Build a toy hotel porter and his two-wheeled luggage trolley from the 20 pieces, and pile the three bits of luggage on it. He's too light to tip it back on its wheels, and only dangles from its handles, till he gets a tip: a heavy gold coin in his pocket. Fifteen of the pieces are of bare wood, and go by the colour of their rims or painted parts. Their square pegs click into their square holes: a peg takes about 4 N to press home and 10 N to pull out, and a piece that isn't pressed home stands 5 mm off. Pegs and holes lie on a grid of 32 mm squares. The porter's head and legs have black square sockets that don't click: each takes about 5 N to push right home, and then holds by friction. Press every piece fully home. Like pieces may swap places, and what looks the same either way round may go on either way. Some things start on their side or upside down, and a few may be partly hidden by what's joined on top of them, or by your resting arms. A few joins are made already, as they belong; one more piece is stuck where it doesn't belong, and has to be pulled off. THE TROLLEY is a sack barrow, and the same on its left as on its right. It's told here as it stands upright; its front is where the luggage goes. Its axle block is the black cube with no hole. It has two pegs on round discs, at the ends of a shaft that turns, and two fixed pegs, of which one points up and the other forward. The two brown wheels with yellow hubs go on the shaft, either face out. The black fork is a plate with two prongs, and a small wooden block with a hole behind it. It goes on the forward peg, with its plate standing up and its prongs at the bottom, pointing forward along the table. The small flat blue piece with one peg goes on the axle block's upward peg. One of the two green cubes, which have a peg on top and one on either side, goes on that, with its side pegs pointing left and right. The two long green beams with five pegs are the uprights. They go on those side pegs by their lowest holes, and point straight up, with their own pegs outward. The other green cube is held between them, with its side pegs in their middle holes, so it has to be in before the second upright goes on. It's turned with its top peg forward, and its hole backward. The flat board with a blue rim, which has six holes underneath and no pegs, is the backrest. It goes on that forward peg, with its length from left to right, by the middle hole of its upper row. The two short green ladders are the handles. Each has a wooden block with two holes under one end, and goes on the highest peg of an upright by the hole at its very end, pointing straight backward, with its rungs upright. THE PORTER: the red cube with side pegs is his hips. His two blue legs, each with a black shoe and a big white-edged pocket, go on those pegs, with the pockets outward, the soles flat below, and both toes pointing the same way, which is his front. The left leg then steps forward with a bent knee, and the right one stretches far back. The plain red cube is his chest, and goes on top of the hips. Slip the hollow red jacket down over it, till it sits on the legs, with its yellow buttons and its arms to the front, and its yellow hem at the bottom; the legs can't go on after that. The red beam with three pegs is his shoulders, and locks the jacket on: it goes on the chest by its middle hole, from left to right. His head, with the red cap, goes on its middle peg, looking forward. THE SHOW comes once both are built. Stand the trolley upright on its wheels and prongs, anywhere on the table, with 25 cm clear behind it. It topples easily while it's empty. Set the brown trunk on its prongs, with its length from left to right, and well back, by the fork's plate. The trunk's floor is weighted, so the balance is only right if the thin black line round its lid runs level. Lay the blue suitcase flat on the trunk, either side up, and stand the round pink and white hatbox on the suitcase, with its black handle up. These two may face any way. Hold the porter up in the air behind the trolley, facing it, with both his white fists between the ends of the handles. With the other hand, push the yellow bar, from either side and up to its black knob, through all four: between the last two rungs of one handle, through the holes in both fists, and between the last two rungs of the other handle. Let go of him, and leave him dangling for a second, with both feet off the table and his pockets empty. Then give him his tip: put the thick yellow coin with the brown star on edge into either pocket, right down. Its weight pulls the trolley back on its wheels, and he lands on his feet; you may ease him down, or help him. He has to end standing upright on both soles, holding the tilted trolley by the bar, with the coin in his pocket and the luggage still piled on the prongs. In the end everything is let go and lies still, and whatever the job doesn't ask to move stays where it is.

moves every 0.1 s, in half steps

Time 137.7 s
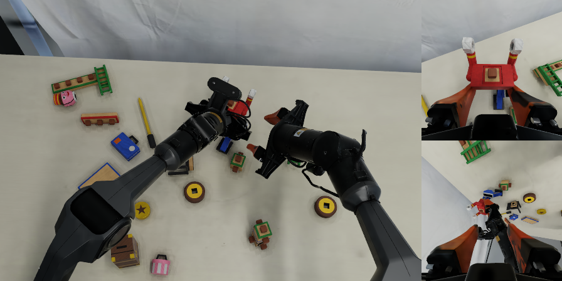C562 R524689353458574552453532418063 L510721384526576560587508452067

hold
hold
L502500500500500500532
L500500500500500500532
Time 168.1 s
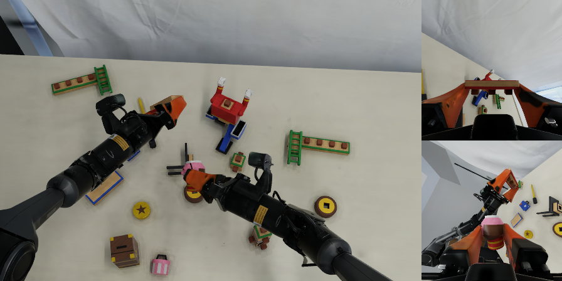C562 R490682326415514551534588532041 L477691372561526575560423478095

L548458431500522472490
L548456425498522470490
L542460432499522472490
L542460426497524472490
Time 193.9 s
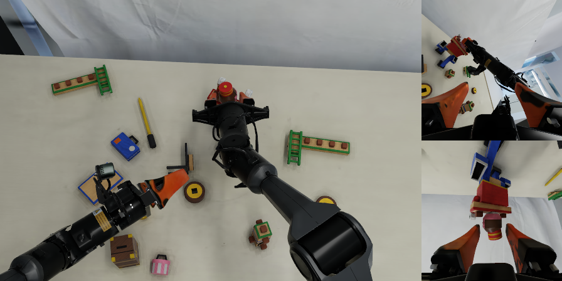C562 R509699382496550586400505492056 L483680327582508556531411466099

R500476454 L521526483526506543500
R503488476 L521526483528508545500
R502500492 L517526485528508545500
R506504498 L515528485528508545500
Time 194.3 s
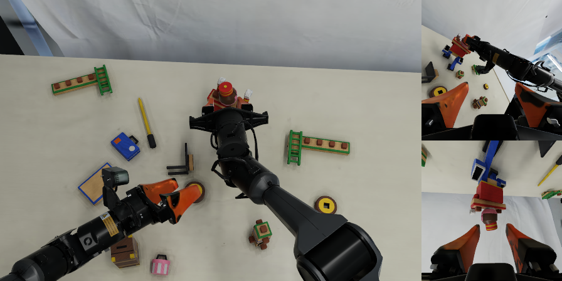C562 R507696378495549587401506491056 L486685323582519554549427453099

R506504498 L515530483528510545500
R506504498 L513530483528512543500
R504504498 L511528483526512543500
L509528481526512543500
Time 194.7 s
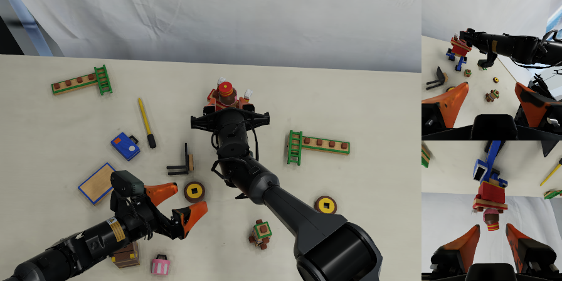C562 R509696378497549587400506493056 L488690320580531552560448439099

L507528482526514543500
L505530482526514543500
L503528482526516543500
L501528480526518543500
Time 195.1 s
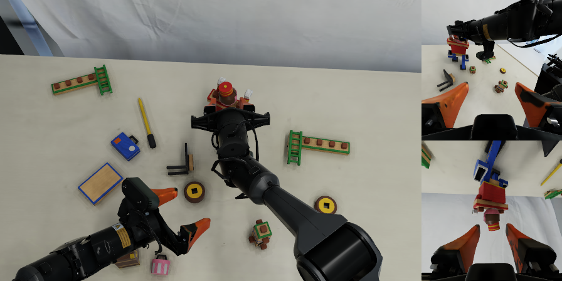C562 R509696378497550587400506493056 L489695316576542550563472428099

L499528482526518541500
L499528480526518541500
L497528482526518541500
L493526482524518541500
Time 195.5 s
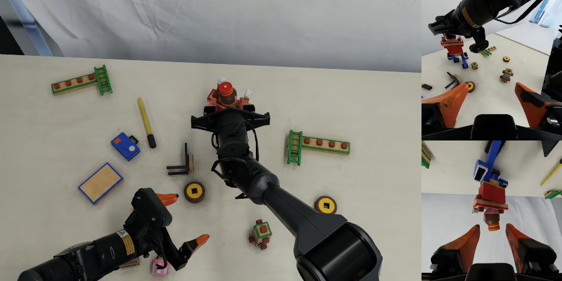C562 R509696378497550587400506493056 L489700312571552548557498418099

L491526482524520541500
L491524482522520539500
L489524485524522541500
L487522485524522541500
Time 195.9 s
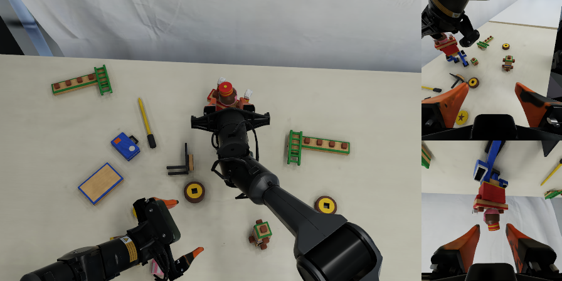C562 R509696378497550587400506493056 L487705309564561547545519413099

L485522483524524541500
L485524481522524541500
L483522483522524539500
L481520485522526539500
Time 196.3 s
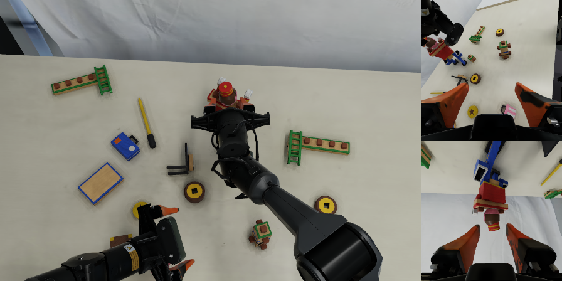C562 R509696378497550587400506493056 L485710305557568546525538411099

L481518485520526539500
L479518485518526539500
L479516483518524539500
L477516483516524537500
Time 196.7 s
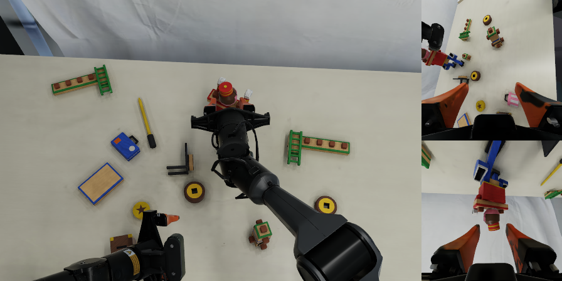C562 R509696378497550587400506493056 L482714302549575545501550414099

L475516485516526537500
L473514487518528539500
L473514485518528539500
L471512486516526537500
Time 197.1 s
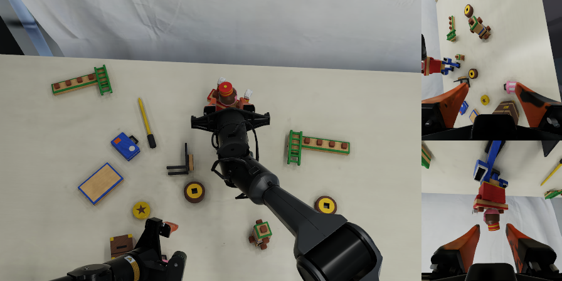C562 R509696378497550587400506493056 L478717299540580544476556420099

L469510488516528539500
L469510490516528539500
L467508490516528539500
L467508490514528539500
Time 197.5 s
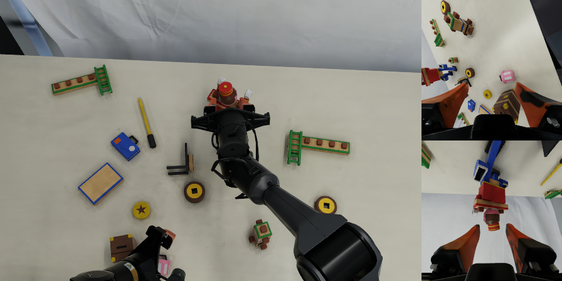C562 R509696378497550587400506493056 L473719296530584544451554431099

L466506492514530539500
L466506492514530541500
L464506492512530541500
L464504492512530541500
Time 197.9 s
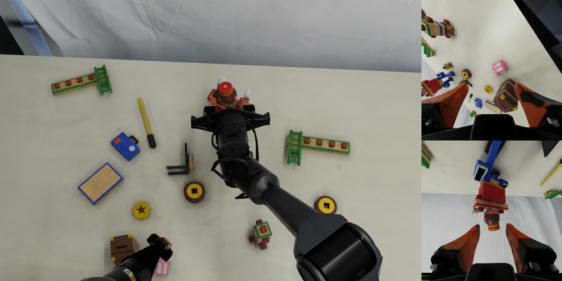C562 R509696378497550587400506493056 L468721294521587545429545446099

L462504494512530541500
L460504494510530542500
L458502496510528544467
L458500494510530544467
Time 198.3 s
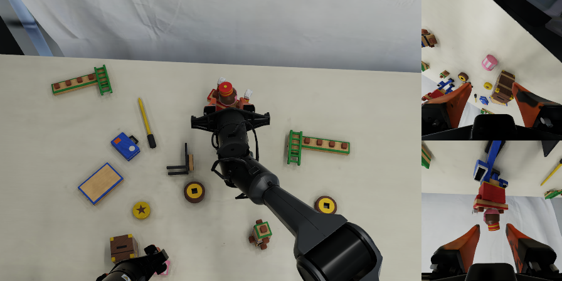C562 R509696378497550587400506493056 L462722292511588547413531462078

L458500494510528544480
L458498496508528544500
L468498502506518534500
L470498502506518532500
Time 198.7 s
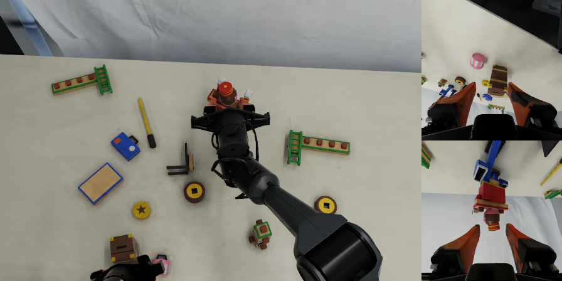C562 R509696378497550587400506493056 L457722291502587549404515477067

L472498500506516530500
L474498499505514528500
L478504505505510522500
L482510509505504516500
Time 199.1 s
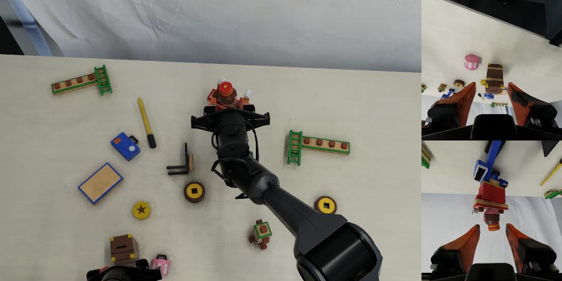C562 R509696378497550587400506493056 L454722290498587550401506485067

L485514513503502514500
L483516513503502512500
L487514511503502510500
L488510507502500508500
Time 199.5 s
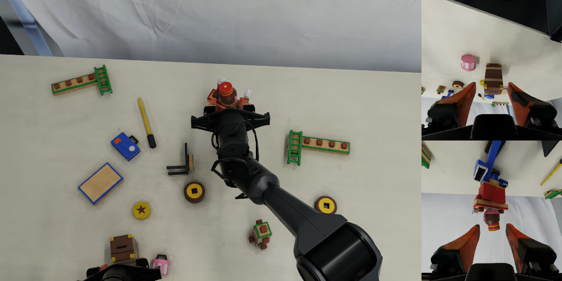C562 R509696378497550587400506493056 L453723291496586551401504487067

L490508505500500508500
L490506505500498508500
L490506505500498506500
L490506503500498506500
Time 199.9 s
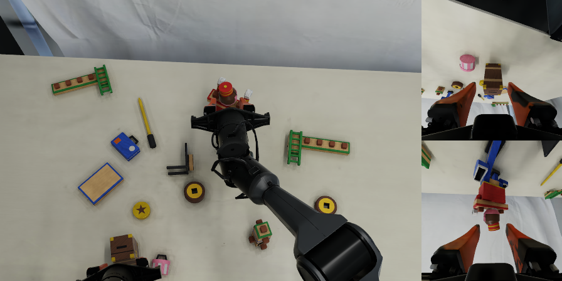C562 R509696378497550587400506493056 L453724292495586550401502487067

L492504502
L494502502
L494500502
L496500500
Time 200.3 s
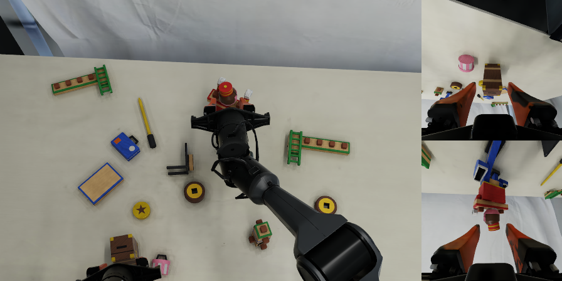C562 R509696378497550587400506493056 L453724292494586550401501486067

hold
hold
L496500500
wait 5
L499512510
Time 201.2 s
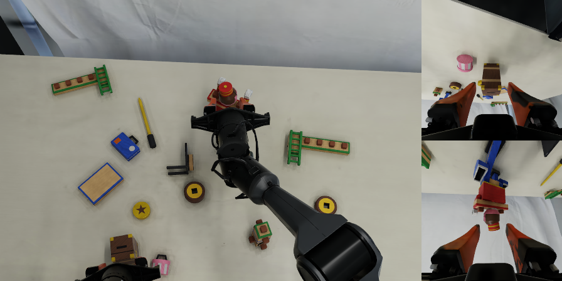C562 R509696378497550587400506493056 L452724292493586551401500486067

L495526520
L497538526
L503540524500502498500
L509534518
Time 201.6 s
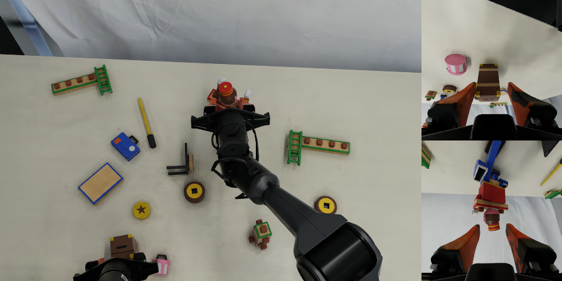C562 R509696378497550587400506493056 L450730296490585551401497486067

L509528514
L508518508
L508516508500500494500
L508516508
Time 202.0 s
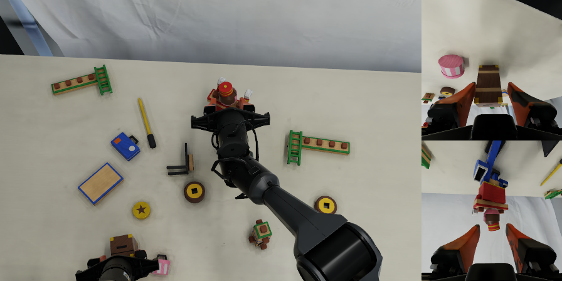C562 R509696378497550587400506493056 L450733298490585552401497486067

L508518508
L508518506
L508514504
L508512504
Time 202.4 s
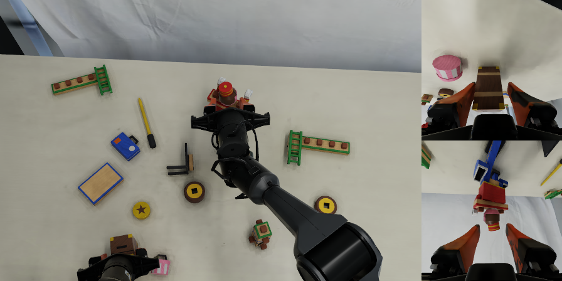C562 R509696378497550587400506493056 L450735299491585552401498486067

L508510502
L508508500
L508504500
L508504498
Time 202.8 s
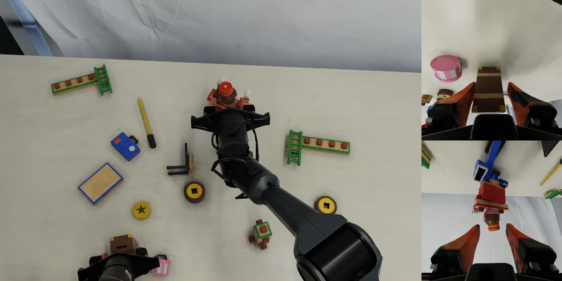C562 R509696378497550587400506493056 L450735300491585552401498486067

L508504498
L506502498498500496460
L504502500498500498460
L502500500500500498460
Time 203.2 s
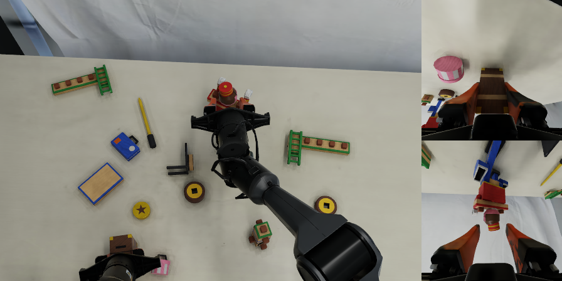C562 R509696378497550587400506493056 L450736300492586551401499486049

L500500500500500500460
L500500500500500500460
L500500500500500500460
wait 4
L500478500
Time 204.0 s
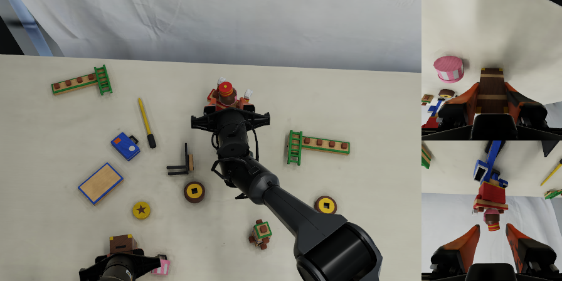C562 R509696378497550587400506493056 L450736300492586551401499486049

L500458500
L500450502497490490490
L498446508497478482490
L501458512497470472490
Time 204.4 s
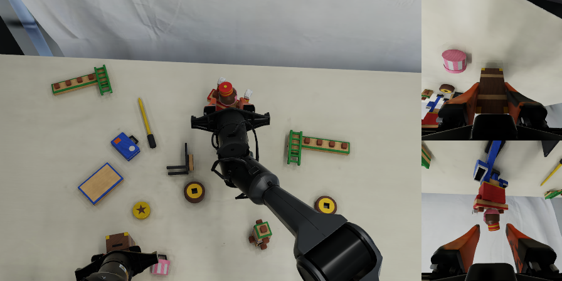C562 R509696378497550587400506493056 L450731299494588548402504480049

L501468512496466468490
L505472514496464466490
L513474513496464462490
L517474515498464460490
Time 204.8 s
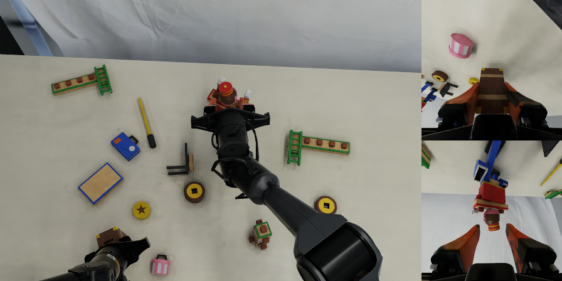C562 R509696378497550587400506493056 L448729301498590544410517460049

L521472517498464458490
L521470521500464458490
L521468521500464458490
L523466525502466458490
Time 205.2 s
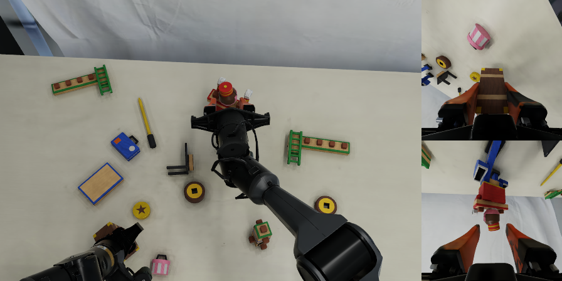C562 R509696378497550587400506493056 L450726303506590543425532442049

L523466525502466456490
L526462529504466456490
L526462531504464456490
L524460533504464458490
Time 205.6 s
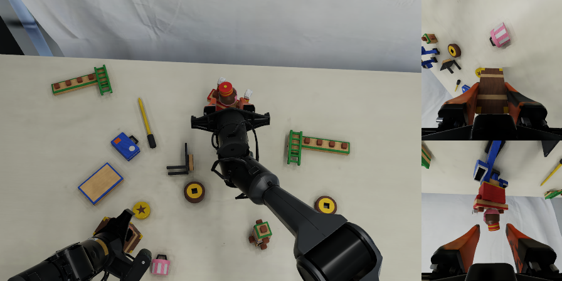C562 R509696378497550587400506493056 L451723307514588544445545429049

L522458535504464456490
L522454539506466456490
L524450543508466456490
L523448547510466455490
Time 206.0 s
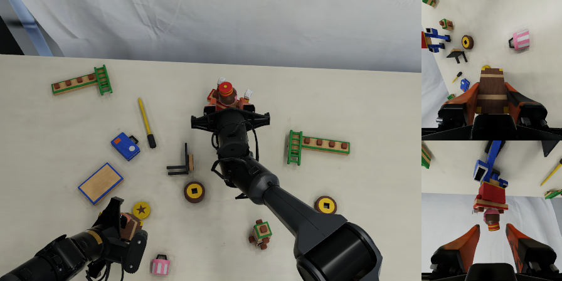C562 R509696378497550587400506493056 L452720312521585547470552420049

L521444549512464455490
L519440553512464455490
L517440555512464455490
L515438559514464455490
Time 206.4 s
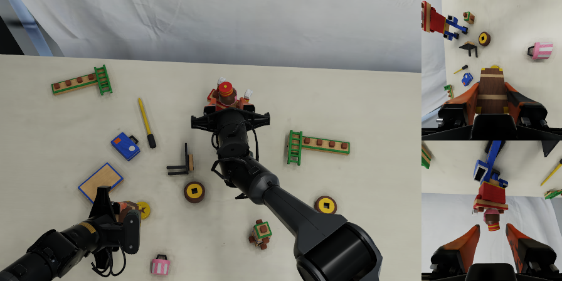C562 R509696378497550587400506493056 L452717318526581553497556417049

L513434563516464455490
L510432566516462455490
L506434568516462455490
L500436568516462457490
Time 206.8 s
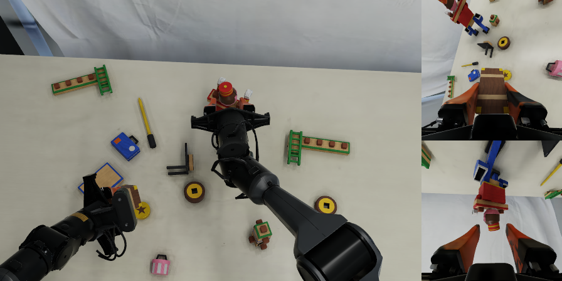C562 R509696378497550587400506493056 L452711326529573562526556421049

L496438568516462459490
L488436571518462461490
L484436571518460461490
L478436571518460461490
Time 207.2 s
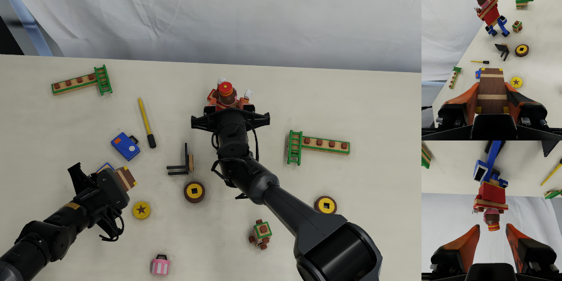C562 R509696378497550587400506493056 L448707334526566570551552431049

L476436571520460461490
L470436572520458461490
L464436570520458463490
L458438568522458463490
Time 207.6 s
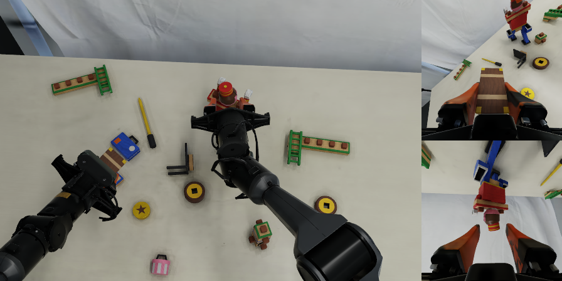C562 R509696378497550587400506493056 L442704343520560578573544448049

L453438567522458465490
L449442565522456465490
L445442563522456467490
L439446561522454469490
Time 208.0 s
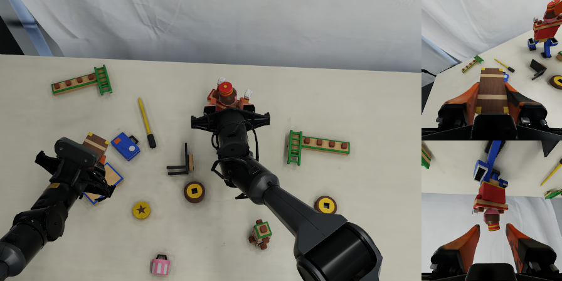C562 R509696378497550587400506493056 L433701350510554584589533469049

L435450560522454471490
L431456556523454473490
L429460554523454473490
L427466550521452475490
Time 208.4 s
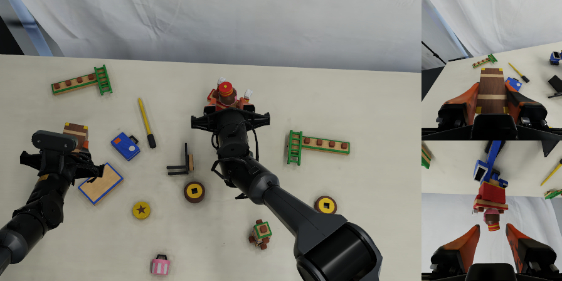C562 R509696378497550587400506493056 L422701357495550587597522493049

L424470546521452475490
L424478542519452477490
L422486540519450479490
L422498536517450481490
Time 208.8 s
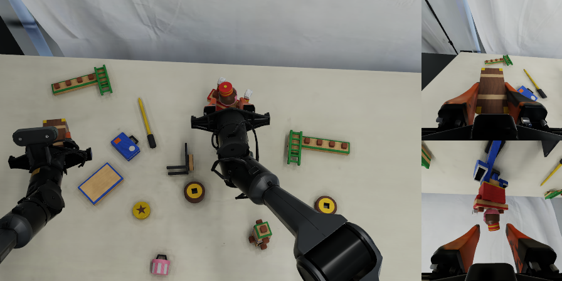C562 R509696378497550587400506493056 L410705361478549584598511519049

L422506530515448483490
L425516524513450487490
L431522522511450489490
L449510519512464493490
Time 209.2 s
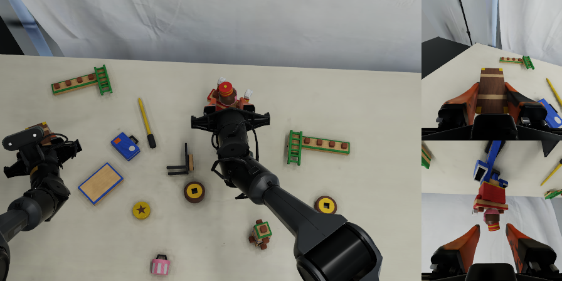C562 R509696378497550587400506493056 L399714363460552576590505544049

L457516512510466495490
L458524510508466498490
L462524510508466500490
L470524508508472500490
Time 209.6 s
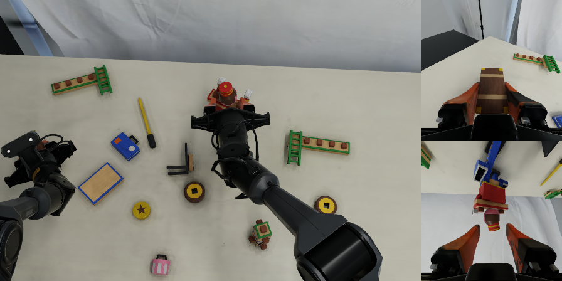C562 R509696378497550587400506493056 L392723362448555566580505559049

L480518509508478502490
L487512511508484502490
L491504513510486503490
L493496512510488503490
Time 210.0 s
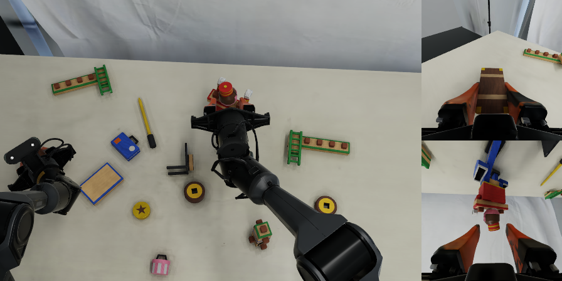C562 R509696378497550587400506493056 L390730361443556560575506566048

L497492516512492503490
L499488518512496503490
L501488518512498503490
L503486520512500503490
